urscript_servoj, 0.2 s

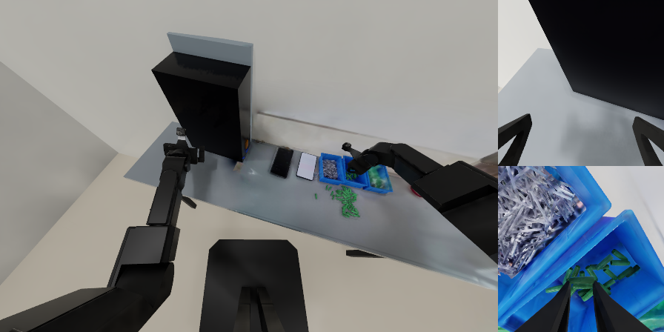R joints -33 41 42 -45 -30 34 49, 560 -452 44, 15 -6 -99, 58 -81 13, 22. L joints 6 -9 1 86 -1 1 -34, 608 288 146, 84 13 -53, 4 -98 -18, 99. Torso joints 0. Base. Camera 219 27 655, 51 0 -86, 0 -100 0
servoj([-0.5798, 0.7169, 0.7347, -0.7843, -0.5234, 0.5861, 0.8466]) # right
rq_move(198) # right
servoj([0.1006, -0.1620, 0.0101, 1.4938, -0.0192, 0.0156, -0.5939]) # left
rq_move(2) # left
set_torso([0.000])
set_base([0.000, 0.000, 0.0000])

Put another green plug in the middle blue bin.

servoj([-0.5845, 0.7107, 0.7405, -0.7603, -0.5163, 0.5893, 0.8386]) # right
rq_move(255) # right
rq_move(3) # left
set_base([0.000, 0.000, 0.0005])
